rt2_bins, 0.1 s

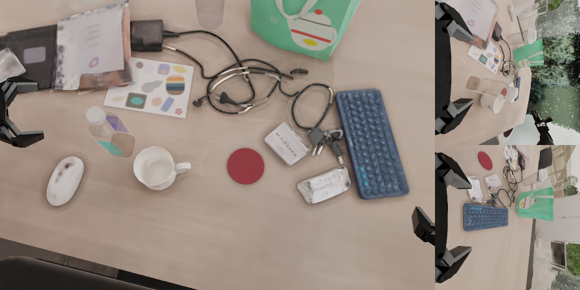R 352 -429 182, 74 33 -59, 37 -93 -5, 107. L 340 355 150, 45 -80 -39, -86 -51 5, 107. Camera 159 -61 810, 29 8 -95, 27 -96 0

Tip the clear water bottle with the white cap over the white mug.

0 128 128 128 128 128 128 0 127 126 127 127 126 122 0
